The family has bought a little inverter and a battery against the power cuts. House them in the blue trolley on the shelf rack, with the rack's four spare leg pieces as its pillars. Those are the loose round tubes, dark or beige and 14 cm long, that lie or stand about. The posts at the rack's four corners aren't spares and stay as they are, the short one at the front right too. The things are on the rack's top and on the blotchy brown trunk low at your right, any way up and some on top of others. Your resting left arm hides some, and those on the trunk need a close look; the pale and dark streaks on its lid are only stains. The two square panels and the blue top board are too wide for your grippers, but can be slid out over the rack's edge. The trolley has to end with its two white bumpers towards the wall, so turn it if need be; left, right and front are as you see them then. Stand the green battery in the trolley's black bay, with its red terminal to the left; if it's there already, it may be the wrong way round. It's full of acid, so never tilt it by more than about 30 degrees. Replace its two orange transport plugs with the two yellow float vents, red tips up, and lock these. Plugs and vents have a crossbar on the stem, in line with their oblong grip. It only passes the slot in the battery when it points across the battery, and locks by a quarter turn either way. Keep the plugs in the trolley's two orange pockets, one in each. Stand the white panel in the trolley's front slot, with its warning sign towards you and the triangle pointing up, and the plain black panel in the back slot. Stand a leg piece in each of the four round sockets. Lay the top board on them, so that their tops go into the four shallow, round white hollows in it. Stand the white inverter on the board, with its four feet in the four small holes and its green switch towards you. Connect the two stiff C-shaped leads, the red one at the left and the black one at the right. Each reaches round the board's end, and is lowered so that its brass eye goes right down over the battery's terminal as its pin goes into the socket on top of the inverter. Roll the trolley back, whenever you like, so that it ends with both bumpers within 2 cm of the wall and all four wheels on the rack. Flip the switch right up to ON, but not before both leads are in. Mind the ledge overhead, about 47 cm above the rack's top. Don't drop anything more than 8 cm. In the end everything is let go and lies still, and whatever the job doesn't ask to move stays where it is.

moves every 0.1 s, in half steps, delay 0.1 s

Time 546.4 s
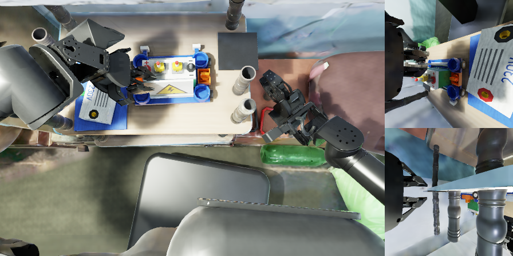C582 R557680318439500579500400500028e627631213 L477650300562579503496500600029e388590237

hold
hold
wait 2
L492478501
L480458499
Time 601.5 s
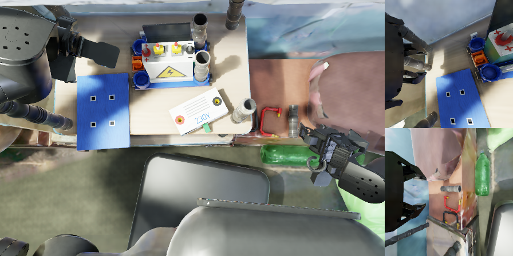C582 R605716283503583555400499506063e642606210 L420653326473591532467523408058e395566246

R515622482488504502500e465584500 L462466508492518535500
R517620483492506501500 L464468510494518536500
R513598486 L466470510496518534500e516476511
R506576491498500498500 L468472511500516535500e515482509
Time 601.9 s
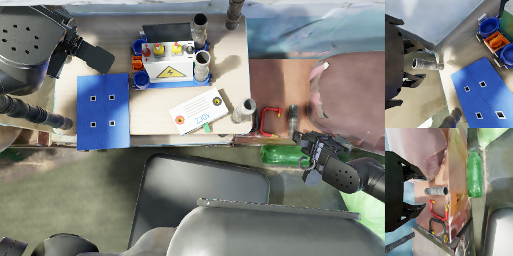C582 R608738281503586550400499509063e636620211 L412647328456583533451509413062e398559248

R503556492 L476478510503514531500
R499548492 L484482510504512527500
R501536492 L489488506505508519500
R499526492 L493490505504506513500e498506502
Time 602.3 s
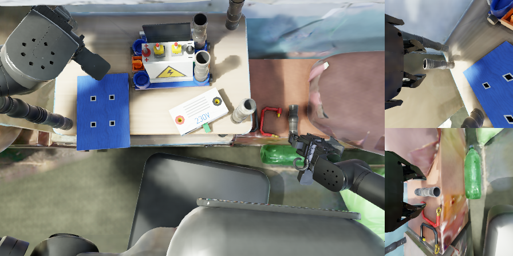C582 R608747281504586551400499508063e631627212 L408643331444572540443501418062e401556250

R499514494 L496496499501504506500e492512497
R497508493
R499504496
R499504496
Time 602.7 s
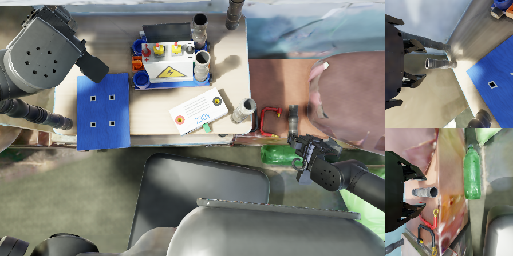C582 R608749280504586550400500508063e630628212 L407643331442571541442500419062e400557250

R497504495
R497502495
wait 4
R501516506 L491514505
R502530512 L485528508
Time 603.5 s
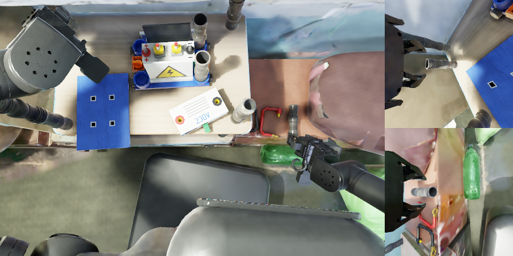C582 R608750280504586550400499508063e629629213 L407643331443571541442500419062e400557250

R502526512 L483526505
R504520513 L487522504
R504520511498500500500 L489520506e488528500
R502518511 L489518504e486532498
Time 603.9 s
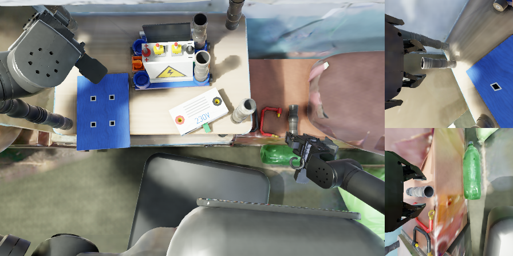C582 R608755282503587550400499508063e626633214 L404648332442570541442500419062e400560251

R502510511 L493514503
R501510508 L495510505
R501512506 L495512505
R501514506 L495512505
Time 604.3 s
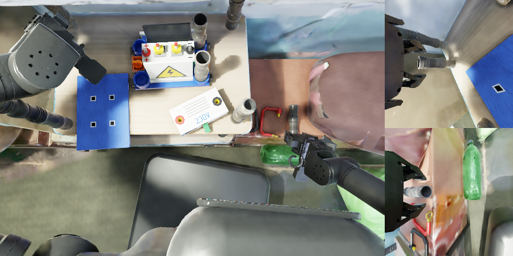C582 R608757283503587549400499508063e624635216 L403651333442571541442500419062e398564251

R503514509 L495512505
R503508507 L495508505e494518499
R503502507 L497504504e494516499
R501500504
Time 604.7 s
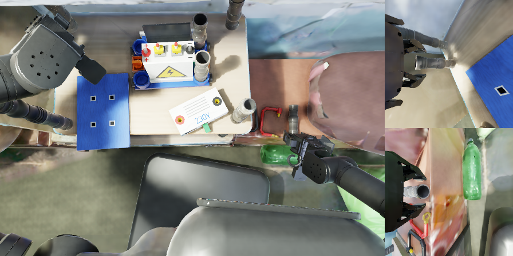C582 R609759283504587549400499508063e622636216 L402652333442571541442500419062e398565251

R501500504500500498464 L502500502500498500464
R500500502500500500464 L500500500500498500464
R502500502500500500474 L500500500500500500474
R502500502500500500492 L500500500500500500490
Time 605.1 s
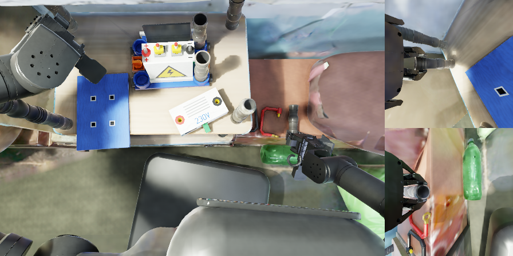C582 R608759284504587549400500508036e622636217 L402652333442571541442500418037e398566251

R502500502500500500492 L500500500500500500490
R500500500500500500491 L500500500500500500490
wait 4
L500476500
L500450498
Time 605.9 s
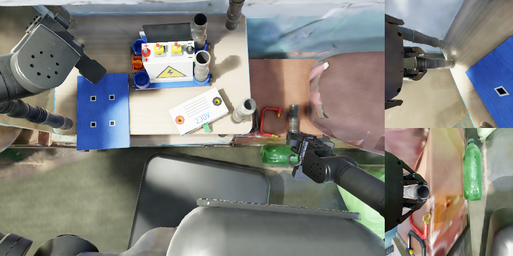C582 R609759284504587549400500508036e622636217 L402651333442571540442499418037e397565249

L512442500502516498490
L523450498502532498490
L528464492500538498490e457520430
L529470495502538498490e459538432
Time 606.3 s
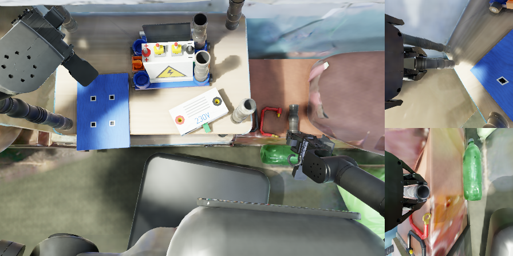C582 R609759284504587549400500508036e622636217 L406641333451571551428500431037e392564240

L533476497502536498490
L538478500502536498490
L540484501502538498490e478548460
L542488503502538498490e480556464
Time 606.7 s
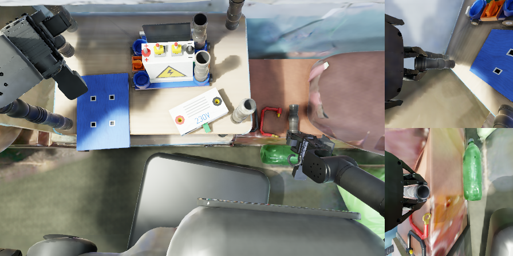C582 R609759284504587549400500508036e622636217 L414638332467571563412501453037e387570230

L546490506502536498490
L547488508502536498490
L548494506502538500490
L546496506502538500490e497514495
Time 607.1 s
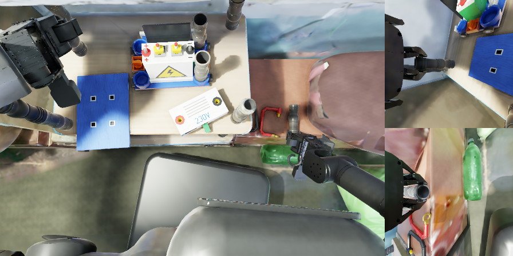C582 R609759284504587549400500508036e622636217 L424637333487570570402502479037e385576226

L546498504502536500490e498510500
L546498506502536498490
L548498506500536500490
L544498505500536502490
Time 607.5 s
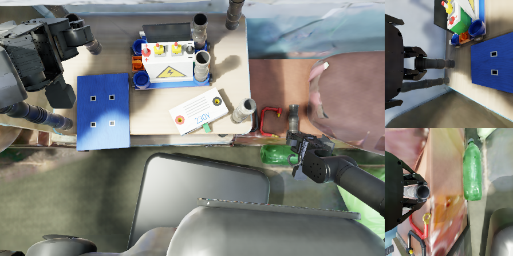C582 R609759284504587549400500508036e622636217 L434637334507570571400503506037e385576227

L546498506502538502490e506482513
L546502504502536500490
L550502506502536500490
L552502507502538502490
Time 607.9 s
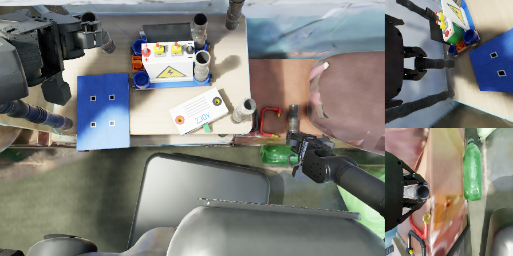C582 R609759284504587549400500508036e622636217 L445637335526569567406503534037e387571231

L557504510502538502490
L561508512500536500490
L553510511500528502490
L543510511502520502490
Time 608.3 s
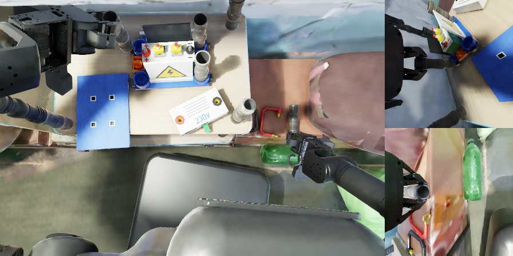C582 R609759284504587549400500508036e622636217 L457638336542569559417502556037e391565238

L535508508502516500490
L529508507500514500490
L521506506500510502490
L515504507502508502490
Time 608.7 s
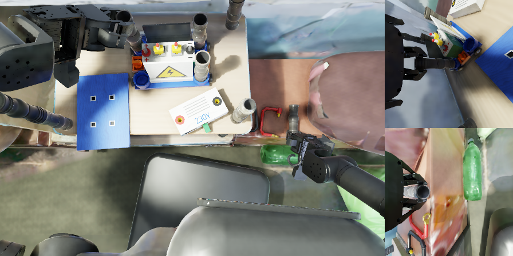C582 R609759284504587549400500508036e622636217 L463639338547569555423501564037e394562243

L508502503
hold
hold
hold
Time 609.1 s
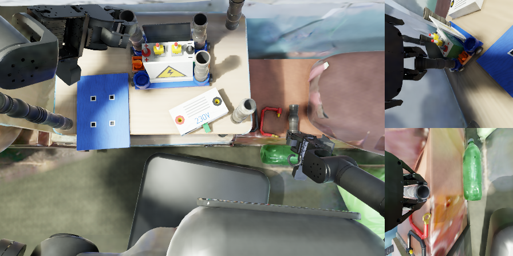C582 R609759284504587549400500508036e622636217 L464639338548569555424501565037e395562245

L500500502500498500490
L500502502
L500510502
L500514500
L498512500
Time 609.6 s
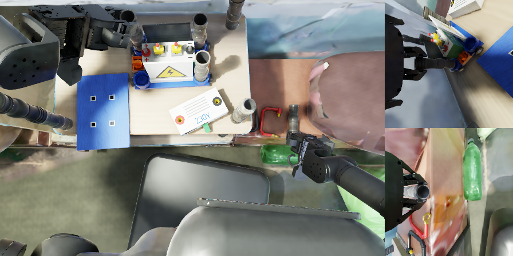C582 R609759284504587549400500508036e622636217 L464641338548569555424501565037e395562245

L498512500
L498514500
L498510500
L498512500
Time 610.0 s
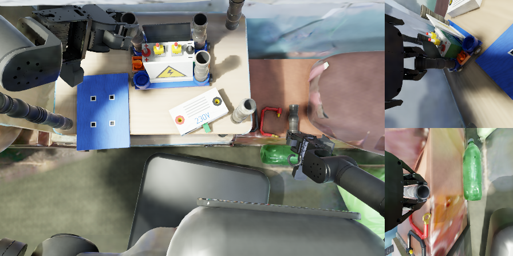C582 R609759284504587549400500508036e622636217 L464643338548569555424501565037e395563246

L500514500
L498512500
L498504500
hold
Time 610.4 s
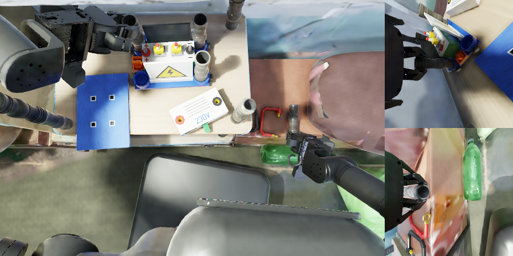C582 R609759284504587549400500508036e622636217 L464644338548569555424501565037e395564246

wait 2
L500508500
L500514500
L498518500
L498512500
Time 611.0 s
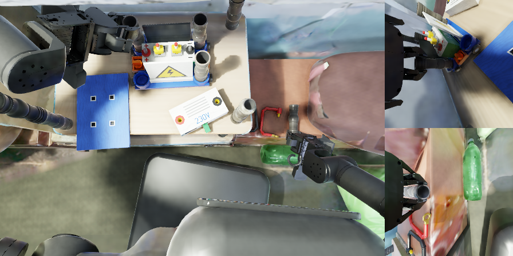C582 R609759284504587549400500508036e622636217 L464646338548569555424501565037e395564246

L500506500
hold
hold
hold
L500500502500498498524
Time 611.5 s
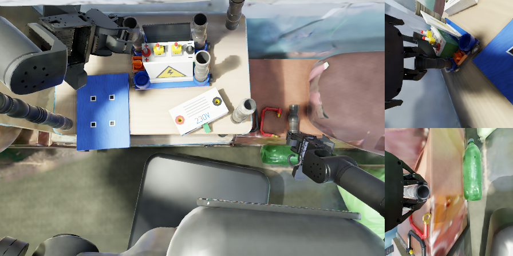C582 R609759284504587549400500508036e622636217 L464647338548569555424501565037e395564247

L500500502500498498524
L498500500500500500519
L498500500500500500506
hold
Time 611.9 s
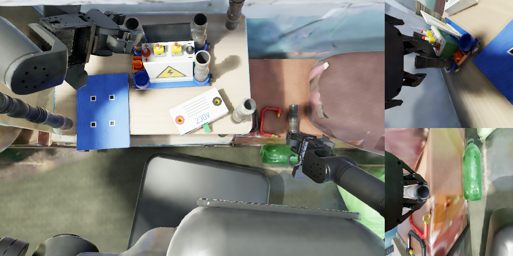C582 R609759284504587549400500508036e622636217 L464647338548568555424501565059e395564246

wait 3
L491480490
L485460483
L483450479
L486450477
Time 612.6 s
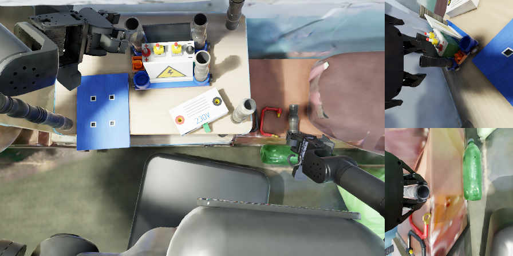C582 R609759284504587549400500508036e622636217 L461641336548568555423501564059e393564242

L492472487
L499490496
hold
hold
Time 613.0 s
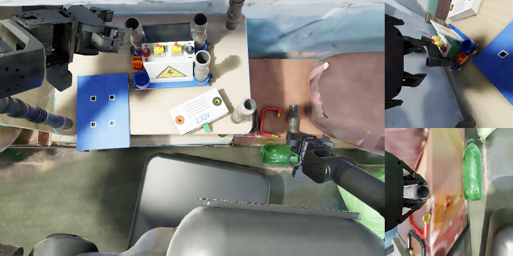C582 R609759284504587549400500508036e622636217 L460637334548568555424501565059e390566238

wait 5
Le492528497
Le485556493
Le485570495
L499496504e488574496
L490504500e491576494
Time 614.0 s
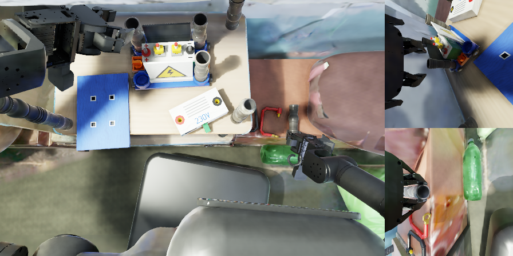C582 R609759284504587549400500508036e622636217 L463635334550567555425501566059e389573238

L474514496497494504500e489584490
L466520494495494505500e492594488
L460520495495492505500e494606487
L454520494495492505500e496618485
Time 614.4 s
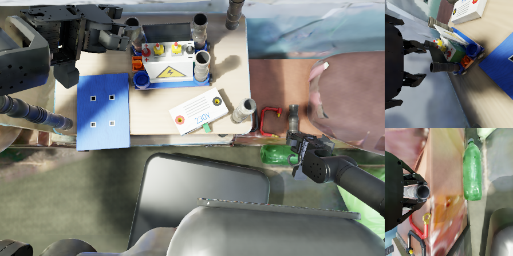C582 R609759284504587549400500508036e622636217 L467635334552566554427502568059e389580239

L448520495495490505500e497606481
L442520496497490508500e495596479
L438520498497488508500e496586477
L436520497497488508500e494574477
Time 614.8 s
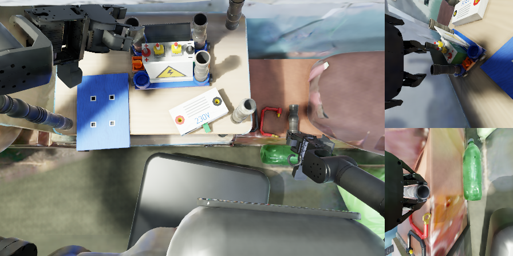C582 R609759284504587549400500508036e622636217 L468635334553566554427503569059e389585240

L434520497497488508500e494564477
L432522497496486510500e494552475
L432522497494486509500e492542474
L447512499497490506500
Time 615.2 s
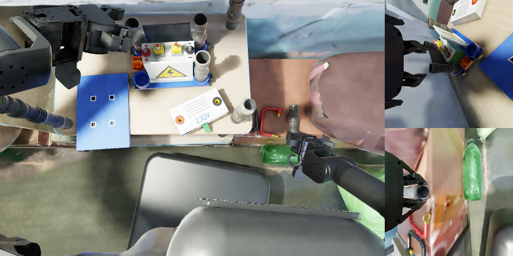C582 R609759284504587549400500508036e622636217 L466636334551567554426502567059e389589239

L453512500497492506500
L456514497497492506500e496518485
L460514495497492508500e496518485
L464514496497494508500
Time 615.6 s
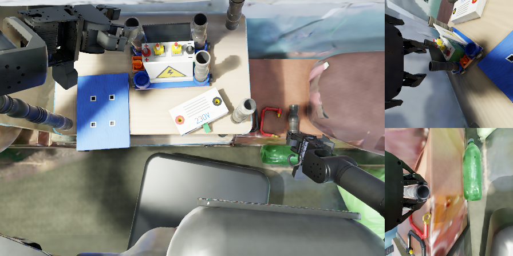C582 R609759284504587549400500508036e622636217 L464636334551567555425503566059e389592239

L466512496497496506500
L462514496497494506500
L472508497499494504500
L484502499
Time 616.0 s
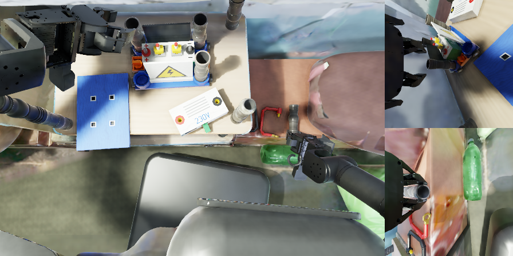C582 R609759284504587549400500508036e622636217 L461637334548568555424502565059e389592238

L492500501
L494500501
hold
hold
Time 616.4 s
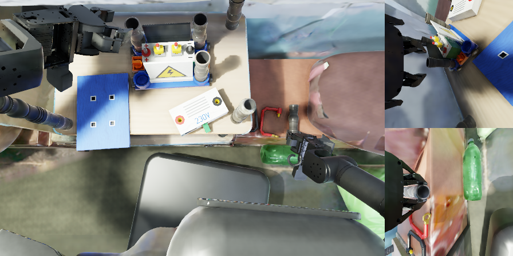C582 R609759284504587549400500508036e622636217 L460637334548568555424501565059e388593237

hold
hold
R500474500 L543484495503498492500
R498448500 L589468489505496483500
R491418503496506513490 L619462477507496473500
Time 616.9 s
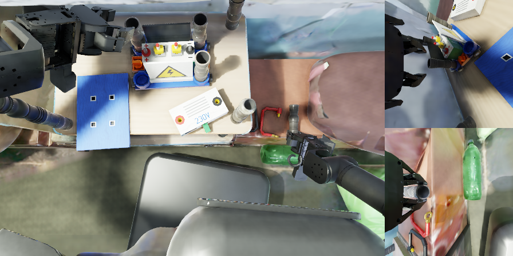C582 R609755283504587549400500508036e626632216 L468634333550564558422505562059e389594238

R479398505492510525490 L612464474505492470500
R476384508491512529490 L595476465501488470500
R472380511491514531490 L584482459499486467500
R470378511491516531490 L558496455497482467500
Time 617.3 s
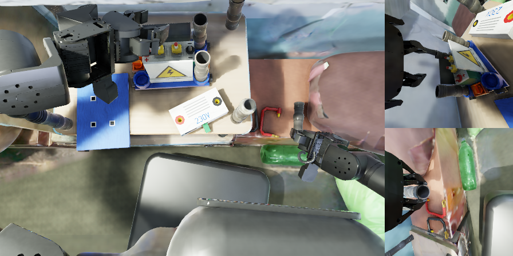C582 R604735282490591541404481519036e636618213 L487627328557551565419520555059e390598238

R471378513491516531490 L541504452495482467500
R471378513491516531490 L518516450491480468500
R471378515491516531490 L511522449489480470500
R469380517491516531490 L497528447489480470500
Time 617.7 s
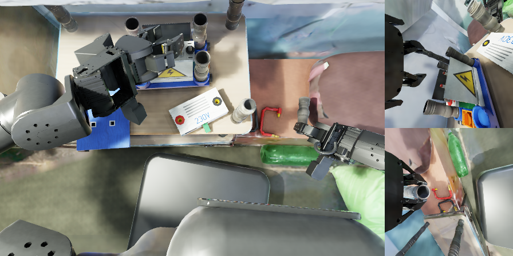C582 R597711282474590535414462534036e643603211 L492628320557539572419542541059e388600232

R471380517491516529490 L491528448489480470500
R470382519491518529490 L481534446487480471500
R468384519491520529490 L475536445485480471500
R466386521491520529490 L469540444485480471500
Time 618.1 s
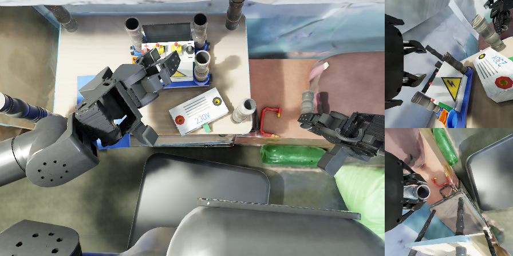C582 R590689284459585532430448549036e645591209 L487633311553533578425561525059e385598224

R466388521491520527490 L467542444487480469500
R466390523491520527490 L466546439487480469500
R463392524489520527490 L466550436485480469500
R459396526490522525490 L468552428487480469500
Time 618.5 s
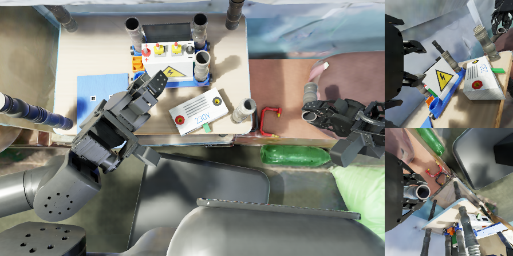C582 R582667288447579531451441564036e646582207 L480640300548527584438578511059e384598218

R457398527490524525490 L468554424491480468500
R447402524488522524490 L474564411495482469500
R443406525488522524490 L478570403497484469500
R428412520487522526490 L489576397504492474474
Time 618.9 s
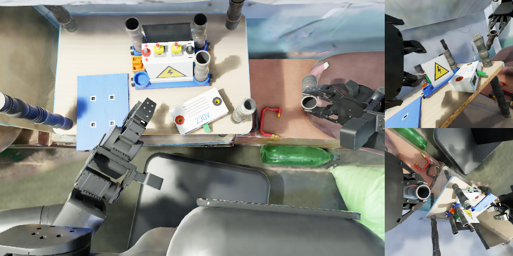C582 R572649292439572534475442577036e646579206 L474650284542516589458590504059e386606212

R418416517487520526490 L499572396511496482474
R401426508487516526490 L503574397516502487481
R396432505488516524490 L505572399522506490495
R387440499488514524490 L484562428512504492500
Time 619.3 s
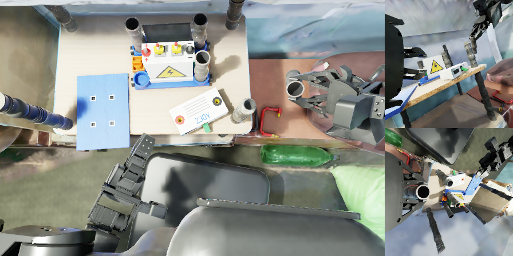C582 R555635294432564536498450586036e645584211 L475662264544497590470594518034e390617205

R383446497488512522490 L469546456501502492500
R380456492488510522490 L460530473499502492500
R378458492490508523490e452616591 L460532475500504490500
R378468488490506521490e433618598 L432536481494504485500
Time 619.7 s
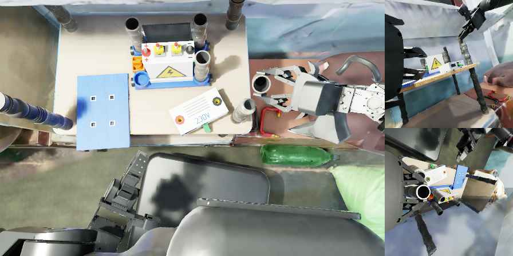C582 R532629294427558536513460591036e639600225 L467669256546493588477595520034e390616203

R377474483488506520490 L405538488487504482500
R377482481489504518490 L391534500485502483500
R375484483489504518490 L389530508483502483500
R376492487487504516490 L411522511484502485500
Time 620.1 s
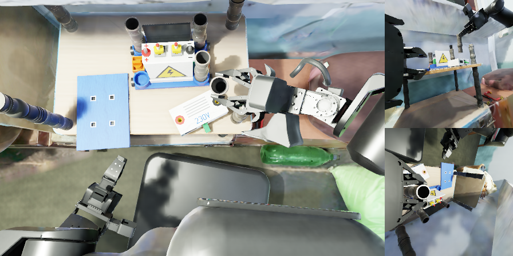C582 R509626291422551536523470593036e622620242 L447677254547496588492599509034e385605206

R378496492487502516490 L429514512489502490500
R379502498485500516490 L452510510491502492500
R380510504484500513490 L458510507493500495500
R387520522482498511490 L471506505495500495500
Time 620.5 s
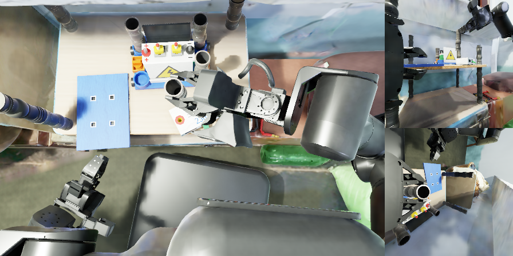C582 R485626290418546533527482594036e600630253 L436679256548499588499600501034e383598209

R391526534482494509490e425496536 L479504505
R411536560483490503490e446470546 L487502506
R424544577484486497490 L495500503
R458540580489490494490
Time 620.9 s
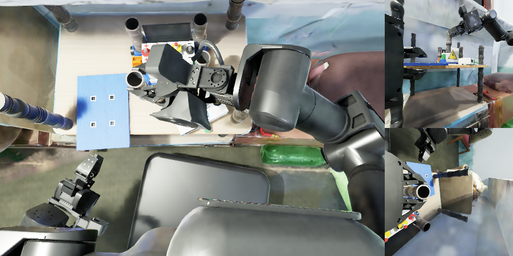C582 R466632300414546520520495598036e586629260 L433680256548500587500600500034e383597210

R479530565493490495490
R491522551495492495490
R495518544497494495490
R495512532e497470520
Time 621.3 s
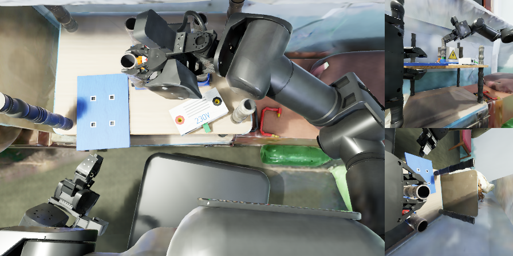C582 R463638310414550511513500599036e582623266 L433680256548500588500600500034e383597210

R496508526498498500490e499472516
R502506514
R503502509
hold
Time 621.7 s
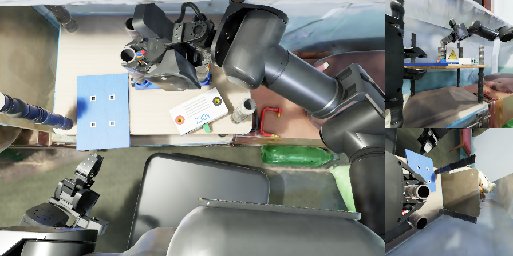C582 R462639313414550510512501599036e582620268 L433680256548500588500600500034e383597210

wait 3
R502500498502498502490
R505502495503498505490
R507512497
R503518496
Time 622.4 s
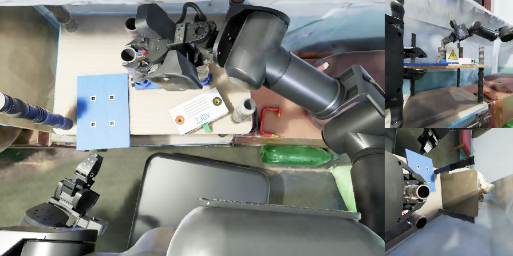C582 R463639313413548510511500599036e583620267 L433680256548500588500600500034e383597210

R500518498
R502518500e508494501
R502514500e510490504
R504512503
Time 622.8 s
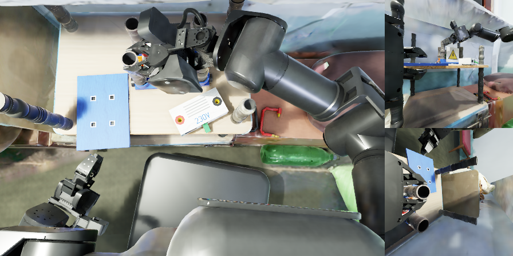C582 R462641312412547510511500599036e584621267 L433680256548500588500600500034e383597210

R504516503
R504516503
R504516503
R506516501
